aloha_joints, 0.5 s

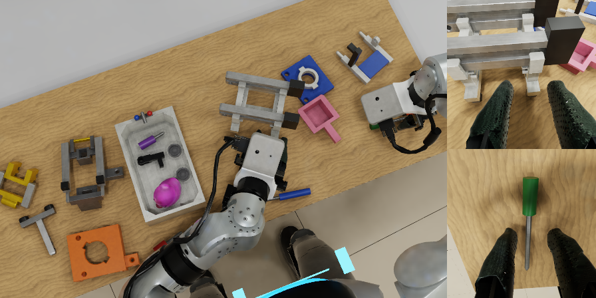R joints -39 -80 56 12 10 11 69, 249 -316 50, 0 6 -100, 99 -13 -1, 27. L joints -41 22 -54 -21 -65 47 49, 284 -87 82, 68 -55 -49, -64 -77 -3, 30. Camera 85 78 951, 24 -10 -97, -38 -92 0
[-0.708, 0.381, -0.949, -0.359, -1.136, 0.821, 0.851, 0.40, -0.683, -1.396, 0.974, 0.214, 0.174, 0.193, 1.203, 0.37]

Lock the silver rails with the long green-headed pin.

[-0.708, 0.381, -0.949, -0.359, -1.136, 0.821, 0.851, 0.41, -0.667, -1.396, 0.977, 0.212, 0.170, 0.188, 1.187, 0.37]
